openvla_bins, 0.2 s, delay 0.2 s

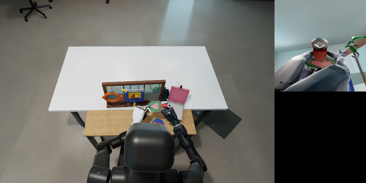R 186 98 1097, -65 -55 -52, 6 -72 69, 27, tips 2 89 168, 1 138 181, -12 97 120, -32 101 120, -51 103 118. L 88 105 1113, 73 -54 43, -15 -73 -67, 3, tips -13 116 153, -13 149 158, 5 116 106, 20 117 104, 41 119 104. Camera 1200, 1 -56 -83

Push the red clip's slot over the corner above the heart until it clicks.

129 128 128 128 128 128 107 128 128 128 128 130 128 128 128 128 128 128 128 128 128 128 128 128 128 128 128 128 0 128 128 128 128 128 128 128 128 128 128 128 128 128 128 128
